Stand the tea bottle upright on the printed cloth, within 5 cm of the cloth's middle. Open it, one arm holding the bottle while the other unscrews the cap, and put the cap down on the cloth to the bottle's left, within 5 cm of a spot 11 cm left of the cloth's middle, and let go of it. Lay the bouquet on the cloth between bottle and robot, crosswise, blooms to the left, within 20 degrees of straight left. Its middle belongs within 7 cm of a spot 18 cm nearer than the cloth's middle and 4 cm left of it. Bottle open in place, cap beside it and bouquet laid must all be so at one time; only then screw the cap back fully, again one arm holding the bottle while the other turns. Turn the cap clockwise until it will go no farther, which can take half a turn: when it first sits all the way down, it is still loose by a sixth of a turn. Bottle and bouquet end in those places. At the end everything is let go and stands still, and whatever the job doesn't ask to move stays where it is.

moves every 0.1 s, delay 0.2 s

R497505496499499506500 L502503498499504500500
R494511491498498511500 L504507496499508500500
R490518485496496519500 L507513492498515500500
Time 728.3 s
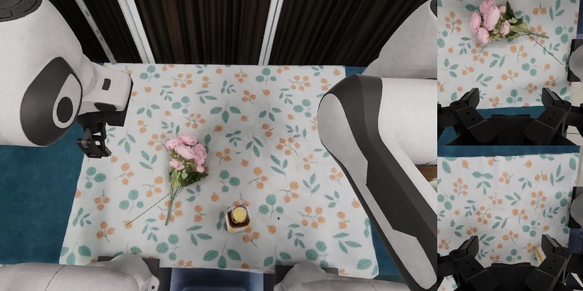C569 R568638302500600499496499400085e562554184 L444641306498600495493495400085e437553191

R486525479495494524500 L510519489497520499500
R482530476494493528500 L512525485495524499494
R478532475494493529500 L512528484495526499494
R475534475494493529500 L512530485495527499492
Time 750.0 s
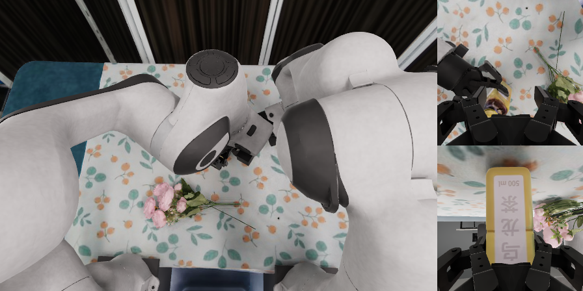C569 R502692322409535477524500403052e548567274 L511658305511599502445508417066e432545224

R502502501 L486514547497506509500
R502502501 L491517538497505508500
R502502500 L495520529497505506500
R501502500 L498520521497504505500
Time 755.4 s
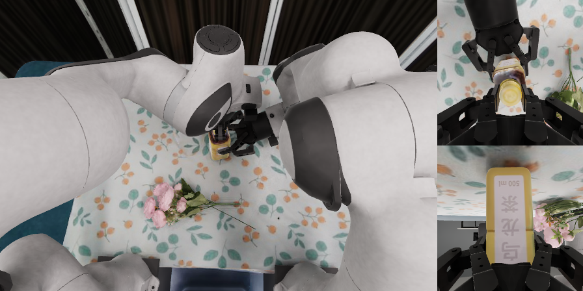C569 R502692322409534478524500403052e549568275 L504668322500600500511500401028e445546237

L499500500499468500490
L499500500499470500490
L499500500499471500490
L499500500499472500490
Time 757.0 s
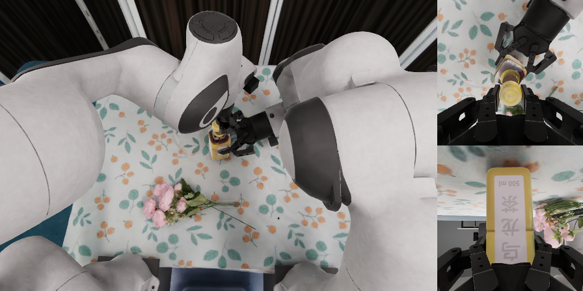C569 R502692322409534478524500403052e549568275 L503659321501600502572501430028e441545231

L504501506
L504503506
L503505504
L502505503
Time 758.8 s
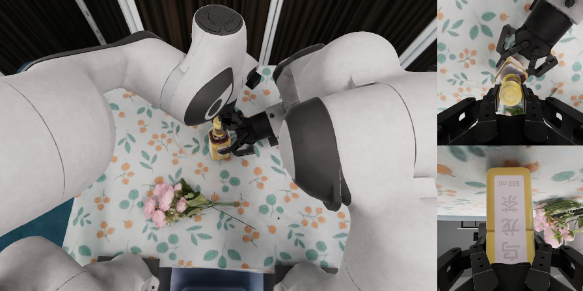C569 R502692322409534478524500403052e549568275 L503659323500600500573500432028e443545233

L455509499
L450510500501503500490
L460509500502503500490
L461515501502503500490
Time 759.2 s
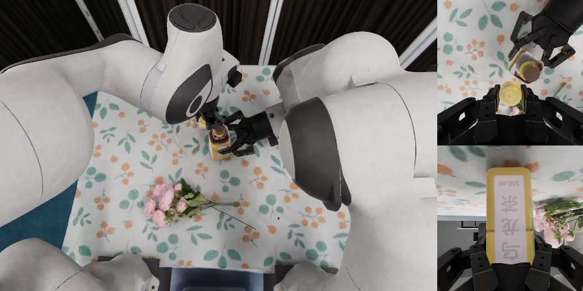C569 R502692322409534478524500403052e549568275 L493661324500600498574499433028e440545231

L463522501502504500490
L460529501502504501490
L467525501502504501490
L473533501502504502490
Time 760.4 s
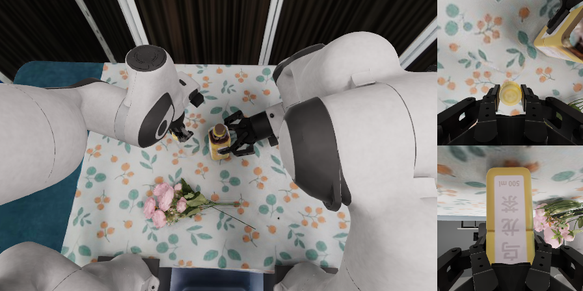C569 R502692322409534478524500403052e549568275 L473683324501600500574499433028e442546239

L497548504
L498547504
L499540503500503500490
L500536503500503501490
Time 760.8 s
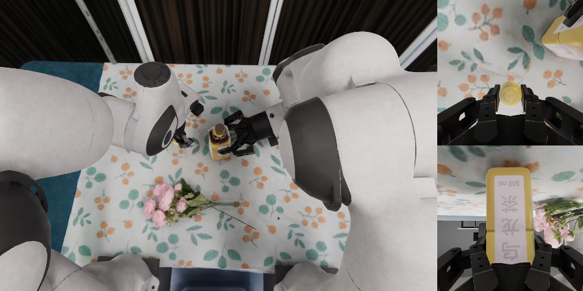C569 R502692322409534478524500403052e549568275 L473693324500600500574500433028e446548247

L501531504500503501490
L501527506501503501490
L500524507501503500490
L500522507501503500490
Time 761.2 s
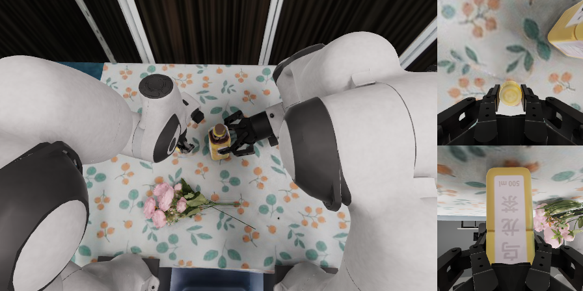C569 R502692322409534478524500403052e549568275 L472702323500600499574499433028e451551255

L499521507500503501490
L499519507500503501490
L499518507500503501490
L500517507501503501490
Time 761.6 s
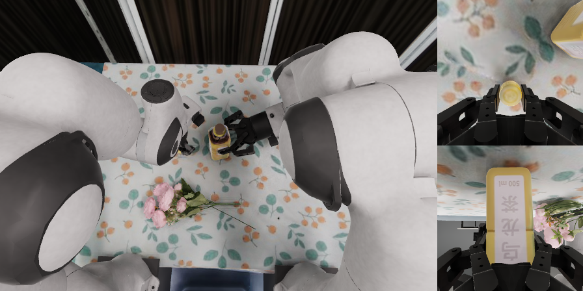C569 R502692322409534478524500403052e549568275 L472707323500600499574499433028e453553259

L500516507501503500490
L500516506501503500490
L499514506501503500490
L499512506500503501490
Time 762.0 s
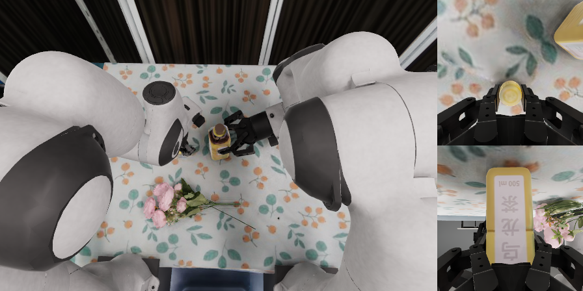C569 R502692322409534478524500403052e549568275 L473709323500600500574499433028e454554261

L499510506500503501490
L499509506501503501490
L499509506500503501490
L499509505500503501490
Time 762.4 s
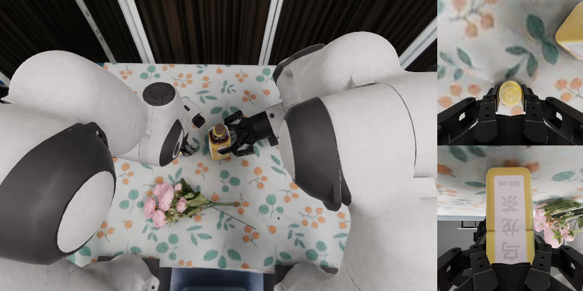C569 R502692322409534478524500403052e549568275 L473710323501600500574499433028e454555262

L499509505500503501490
L499507504
L499505503
L499502501
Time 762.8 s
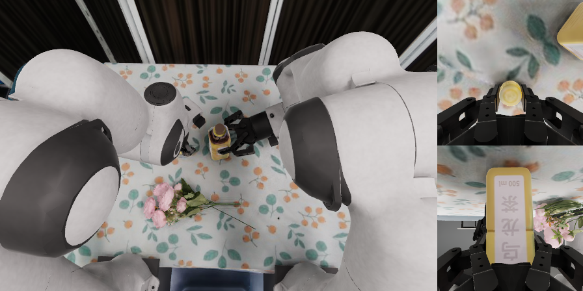C569 R502692322409534478524500403052e549568275 L473711324500600499573499432028e455556263

hold
hold
hold
R500501499499500500533 L499500501501500500527
R500501499499500500533 L499500501501500500527
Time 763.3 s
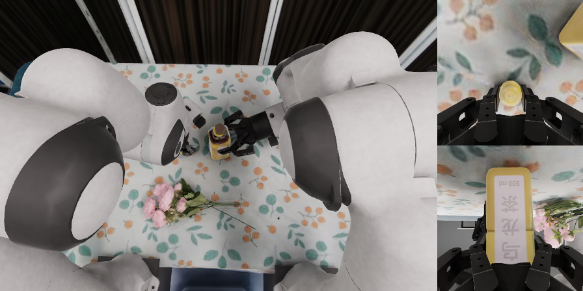C569 R502692322409534478524500403052e549568275 L472712324500600499573500431028e456556264

R500501499499500500533 L499500501501500500527
R499499498499499501525 L499500501500500500520
R496495496498499503512 L499492500500500500509
R496494496498499503500 L500483500
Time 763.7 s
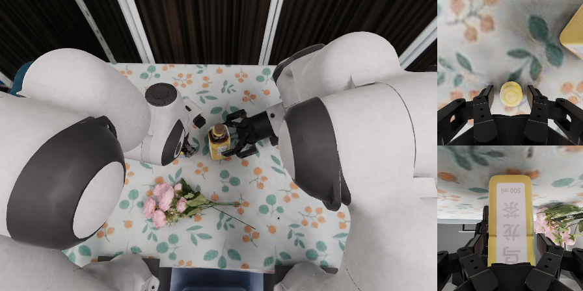C569 R504693323409537479523501403079e549568275 L472713325500600500572500431051e456556265

R496494496498499503500 L500476499
R496494497499499503500 L501472497
R497496498 L501469494
R499498499 L501469492
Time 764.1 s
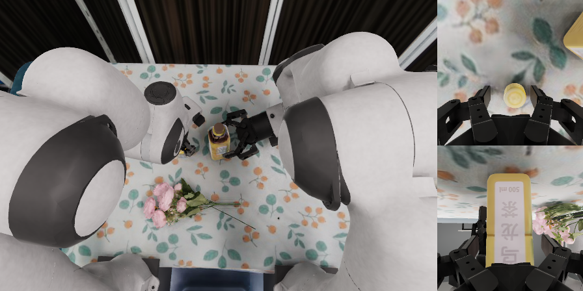C569 R503693322409536479523500403085e549568275 L472712326500600501573501431055e456557265

L501471491
L500474490
L500476488
L499477488
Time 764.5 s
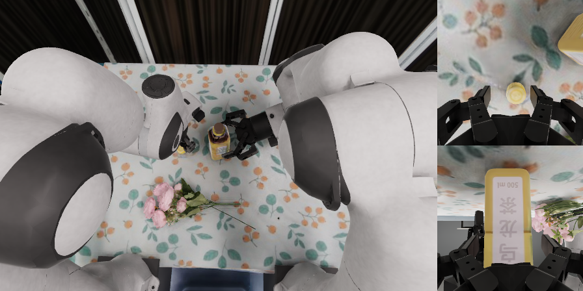C569 R502692322409534478524500403085e549568275 L472707328501600501572500431055e454554261

L499478487
L499481487
L499484486
L499486486
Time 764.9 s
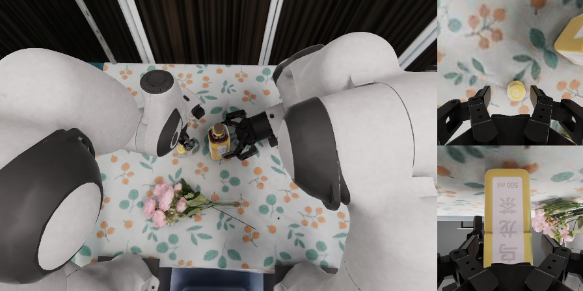C569 R502692322409534478524500403085e549568275 L473704328501600501572500430055e453553259

L499488486
L499488486
L499488486
L499488488
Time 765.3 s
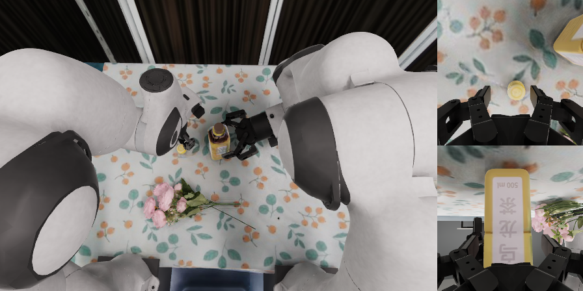C569 R502692322409534478524500403085e549568275 L473703328501600501572500430055e452552258

L500489492
L500491496
L500495499
hold
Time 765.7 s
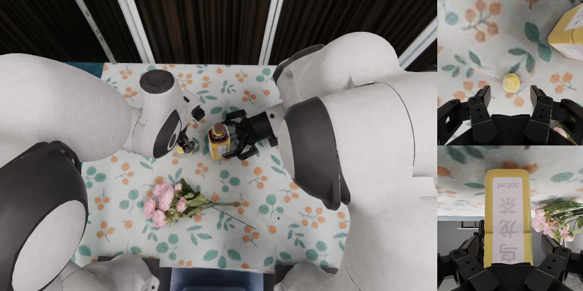C569 R503692322409534478524500403085e549568275 L472701325500600499572500431055e451551255

L500502502
L500503503
L500503503
L500503503
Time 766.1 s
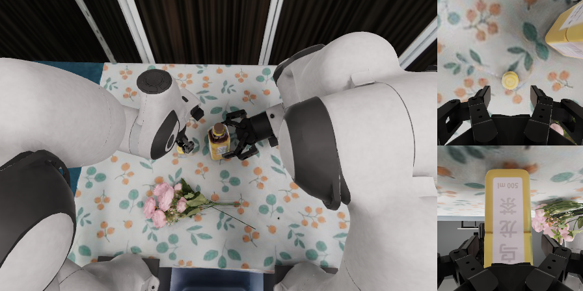C569 R503692322409534478524500403085e549568275 L472699324500600500573500431055e450550253

L500503503
L500503503
L500503503
L500503503
L500503503
L501512502
L502519502
L502518502
L503521503
L505520503
L506518504
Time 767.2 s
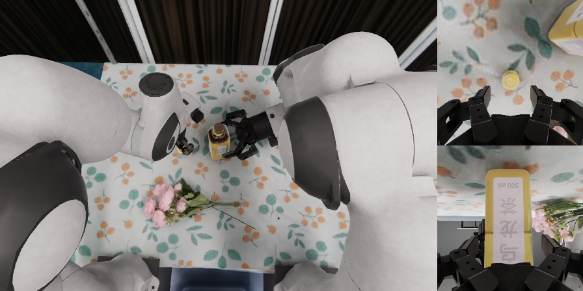C569 R503692322409534478524500403085e549568275 L471703323499600499573500431055e451551255

L507515504
L506513504
L505511504
L504510504
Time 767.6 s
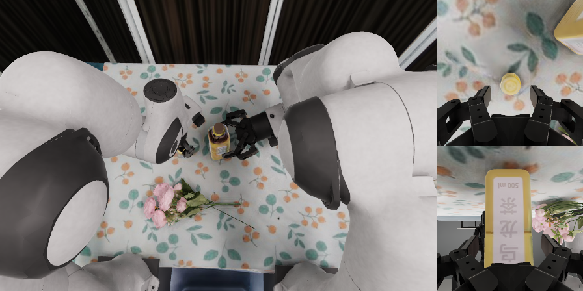C569 R503692322409534478524500403085e549568275 L471708323498600499572501431055e454554260

L504508504
L504508504
L503507504
L503505504
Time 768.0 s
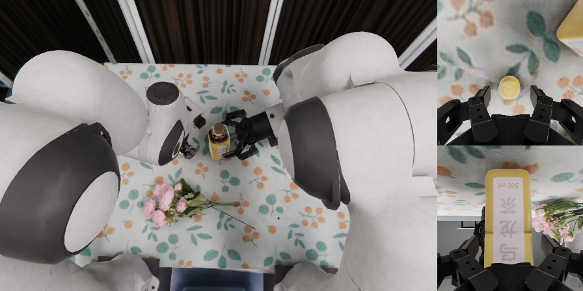C569 R503692322409534478524500403085e549568275 L472710323498600499573501431055e455555262

L502504505
L502502505
L503501505501501497500
L503500504501501497500
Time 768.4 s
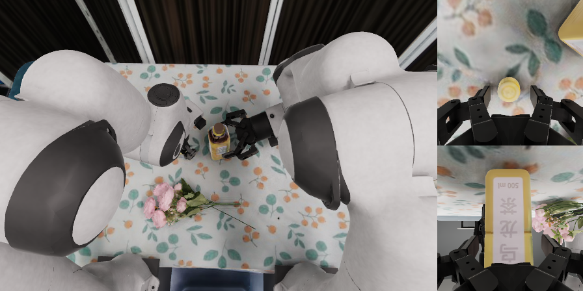C569 R503692322409534478524500403085e549568275 L472712323498600499573501432055e456556263

L503500504
L502501503
L501501502
hold
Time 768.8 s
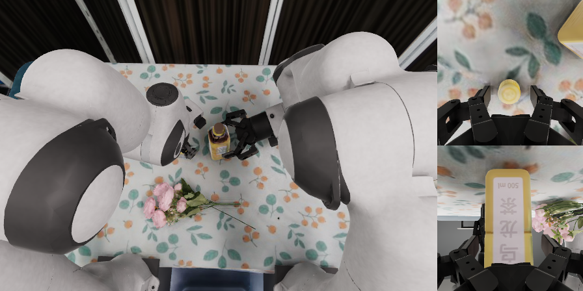C569 R503692322409534478524500403085e549568275 L473712324499600499572500431055e456556264

hold
hold
hold
hold
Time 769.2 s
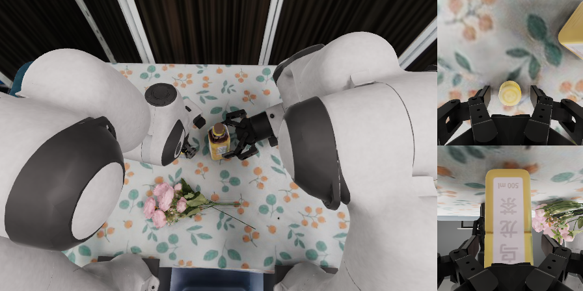C569 R503692322409534478524500403085e549568275 L473712324500600500572500431055e456556264

hold
R500500500500500500460 L500499500500500500460
R500500500500500500460 L500499500500500500460
R500500500500500500460 L500499500500500500460
R500500500500500500460 L500500500500500500460
R500500500500500499460 L500500498500500501472
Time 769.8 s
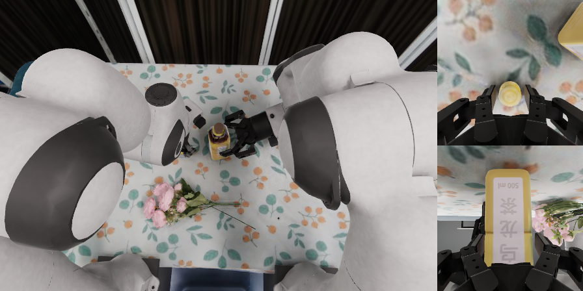C569 R503692322409534478524500403068e549568275 L473712324500600500572500431040e456556264

R500500499500500499460 L500500498500500501472
R500500499500500499460 L500500498500500501472
hold
hold
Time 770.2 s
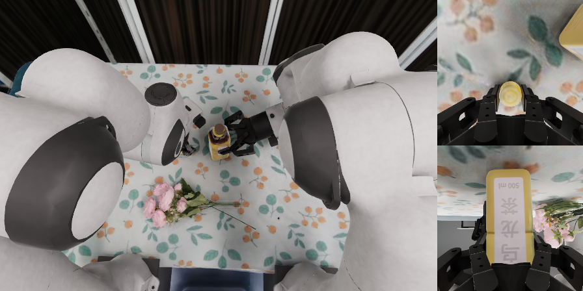C569 R503692322409534478524500403052e549568275 L473712325500600500572500431028e456556264

hold
L498500499
L498485499
L498470499
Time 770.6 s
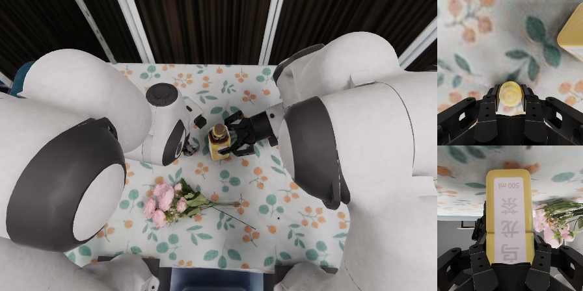C569 R503692322409534478524500403052e549568275 L473712325500600500572500430028e456556264

L499468498
L501455498
L501447497
L500440495
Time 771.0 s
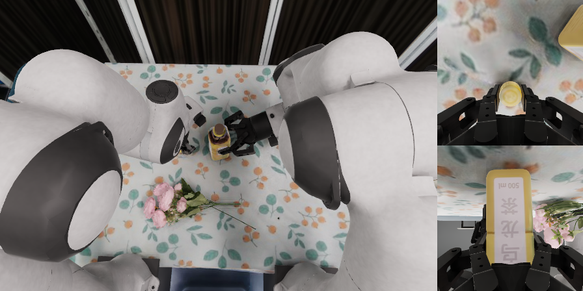C569 R503692322409534478524500403052e549568275 L472709325499600500572501431028e455555261

L500450494
L499449492
L498449491
L497446490
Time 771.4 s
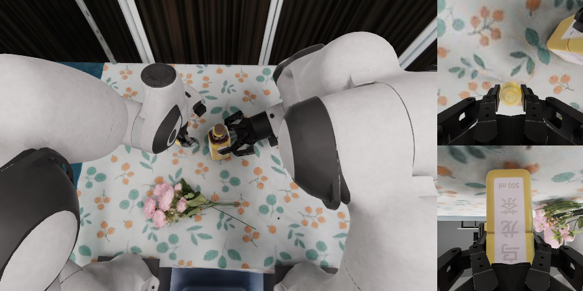C569 R503692322409534478524500403052e549568275 L473696327499600500572501431028e449550252

L497454491
L498451492
L498449493
L498445494
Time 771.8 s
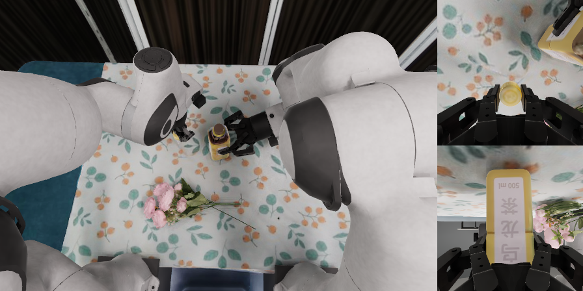C569 R502692322409535478524500403052e549568275 L474684326500600500572500431028e443547242

L498453496
L507454496
L515456495
L523454494
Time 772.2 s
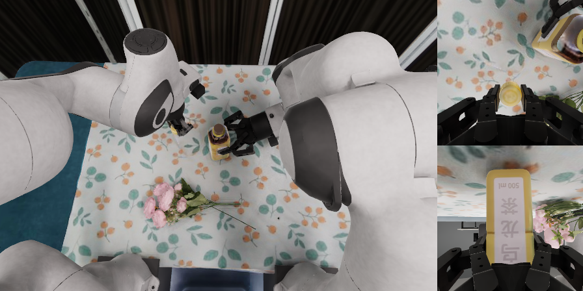C569 R502692322409535478524500403052e549568275 L474672325500600499572499431028e438545233

L519463494
L526473494
L533482493
L539488492
